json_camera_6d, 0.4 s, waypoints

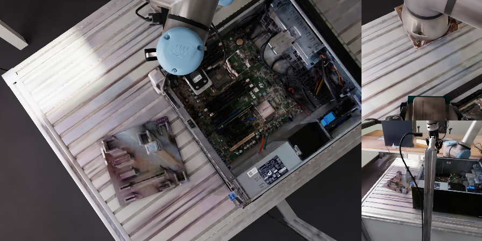R -13 -167 884, -3 -18 98, 99 -12 1, 51. Camera 1092, 0 -7 -100
{"arm": {"position": [-0.013, -0.167, 0.884], "rotation": [-0.112, -0.978, -0.178, 0.993, -0.116, 0.012], "gripper": 0.051}}

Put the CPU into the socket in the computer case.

{"arm": {"position": [0.095, -0.139, 0.895], "rotation": [-0.416, -0.890, -0.185, 0.903, -0.428, 0.029], "gripper": 0.012}}
